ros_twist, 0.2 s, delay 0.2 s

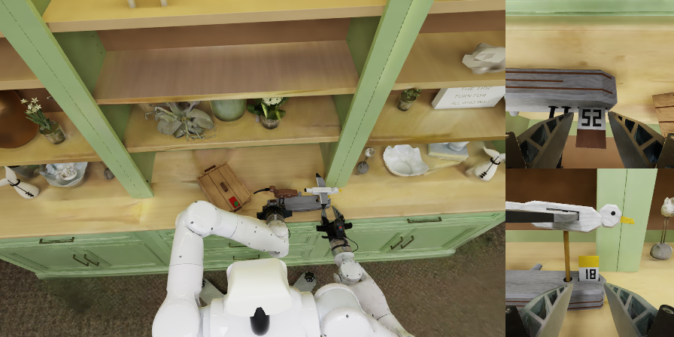R 449 -336 55, 98 1 -18, 1 -100 0, 38. L 496 -98 54, 77 -6 -64, 4 100 -3, 39. Camera -85 4 1265, 54 -2 -84, -7 -100 -2

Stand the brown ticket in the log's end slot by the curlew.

right_twist: {linear: {x: 0.000, y: 0.000, z: 0.000}, angular: {x: 0.00, y: 0.00, z: 0.00}}
right_gripper: {position: 0.039}
left_twist: {linear: {x: -0.085, y: 0.007, z: 0.090}, angular: {x: 0.00, y: 0.00, z: 0.00}}
left_gripper: {position: 0.039}
